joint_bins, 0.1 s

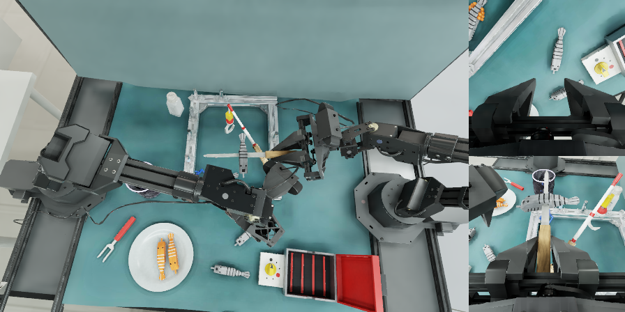R joints -28 -23 55 -81 -34 63, 66 -106 212, -12 91 -40, 99 13 1, 15. L joints -9 36 -36 2 88 -62, -88 -53 151, 0 -1 -100, -61 -79 1, 39. Camera -175 -21 802, 36 2 -93, 7 -100 1

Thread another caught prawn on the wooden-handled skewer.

128 128 128 128 128 128 0 126 131 131 128 122 132 143
